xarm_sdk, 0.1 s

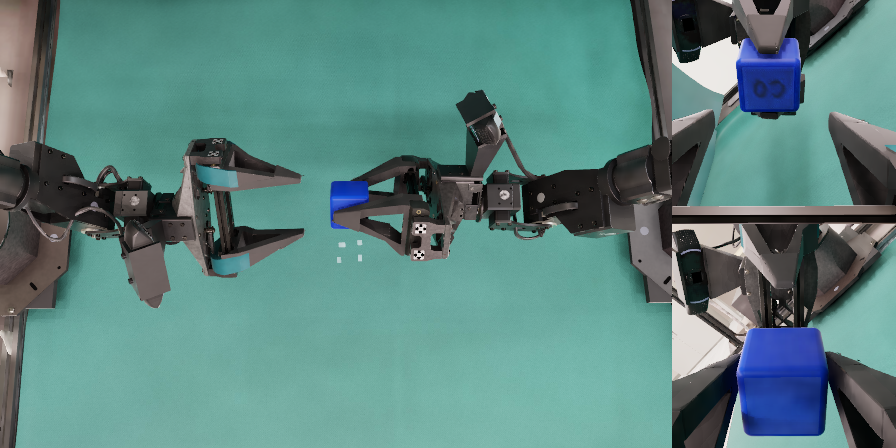R 3 -1 159, 1 100 1, 70 0 -72, 39. L 1 66 158, 0 -100 0, -71 0 -71, 62. Camera -155 5 778, 22 1 -98, -1 -100 -2
right.set_servo_cartesian([3.3, -0.6, 158.9, -89.6, -44.2, -0.9])
right.set_gripper_position(527)
left.set_servo_cartesian([1.2, 66.1, 158.3, -90.3, -45.0, -179.7])
left.set_gripper_position(834)

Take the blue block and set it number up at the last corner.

right.set_servo_cartesian([3.3, -0.7, 158.9, -89.6, -44.2, -0.9])
right.set_gripper_position(334)
left.set_servo_cartesian([3.0, 54.4, 159.2, -90.3, -45.0, -179.6])
left.set_gripper_position(847)
